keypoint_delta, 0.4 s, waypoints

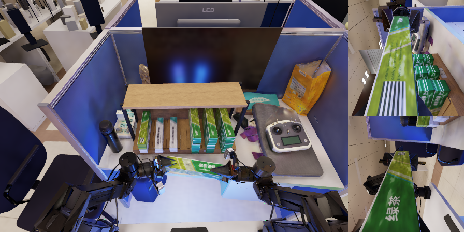R 129 664 289, -100 0 8, 1 100 7, 35. L -15 661 325, 98 0 18, -1 100 4, 33. Camera 849, -2 75 66, 100 3 0

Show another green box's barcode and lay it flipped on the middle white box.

R500500500499479499501525501 L502500500500465500499532503
